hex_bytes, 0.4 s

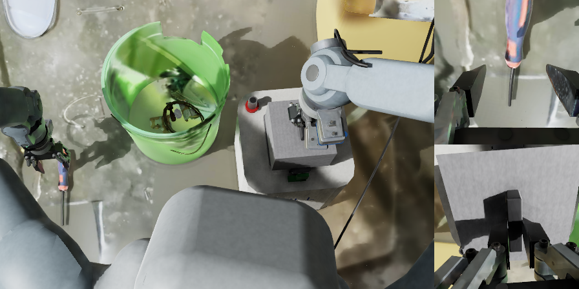R 184 1084 414, -1 99 11, -100 0 -9, 14. L -422 1362 395, 2 98 -19, 99 1 13, 61. Camera 1450, 0 95 32, 100 0 0

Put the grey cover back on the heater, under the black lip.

7F47FC856800800800FFF80080080080080080062F
